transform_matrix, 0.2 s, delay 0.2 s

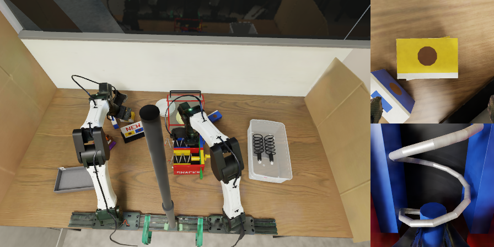R 361 -63 96, 0 1 -100, 100 5 0, 20. L 509 310 103, 37 -11 -92, -24 -97 2, 92. Camera -112 -36 1008, 54 0 -84, 3 -100 2
right matrix: -0.048 0.999 -0.005 0.361 0.999 0.048 0.009 -0.063 0.009 -0.005 -1.000 0.096; gripper: 0.020
left matrix: 0.894 -0.244 0.375 0.509 -0.219 -0.970 -0.111 0.310 0.391 0.017 -0.920 0.103; gripper: 0.092

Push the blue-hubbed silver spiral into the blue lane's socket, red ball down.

right matrix: -0.041 0.999 -0.004 0.361 0.999 0.041 0.005 -0.069 0.005 -0.004 -1.000 0.097; gripper: 0.000
left matrix: 0.894 -0.244 0.375 0.509 -0.219 -0.970 -0.111 0.310 0.391 0.017 -0.920 0.104; gripper: 0.093
